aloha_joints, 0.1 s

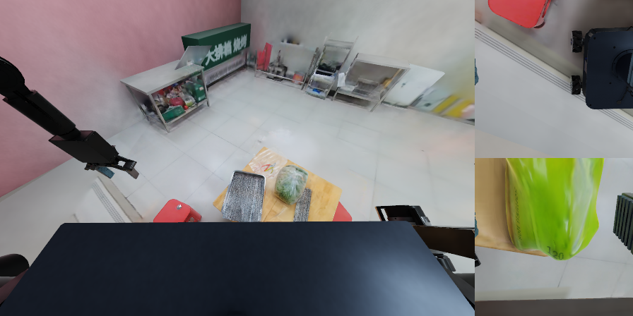R joints -77 66 -76 18 85 93, 82 -366 79, -12 -51 -85, -20 -83 52, 79. L joints -22 8 -111 79 -110 151, 366 423 596, -1 0 -100, -3 -100 0, 84. Torso joints 351. Base. Camera 110 -1 1035, 61 0 -79, -1 -100 0
[-0.385, 0.133, -1.944, 1.372, -1.912, 2.628, 1.00, -1.348, 1.147, -1.334, 0.312, 1.475, 1.620, 0.94, 0.351, 0.000, 0.000, 0.000]

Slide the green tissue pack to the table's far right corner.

[-0.385, 0.133, -1.944, 1.372, -1.913, 2.628, 1.00, -1.360, 1.145, -1.259, 0.316, 1.399, 1.618, 1.00, 0.351, 0.000, 0.000, 0.000]
